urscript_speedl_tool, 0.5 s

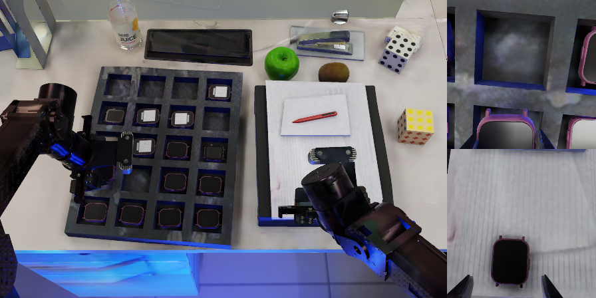R 169 780 290, -3 82 57, 100 1 3, 49. L -245 852 373, 27 96 6, 0 7 -100, 38. Camera 914, 0 90 45, 100 1 0

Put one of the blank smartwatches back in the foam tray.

speedl(in_tool([0.000, 0.000, 0.000, 0.00, 0.00, 0.00]), a=5) # right
rq_move(113) # right
speedl(in_tool([-0.025, -0.004, -0.002, -0.04, 0.01, 0.11]), a=5) # left
rq_move(173) # left
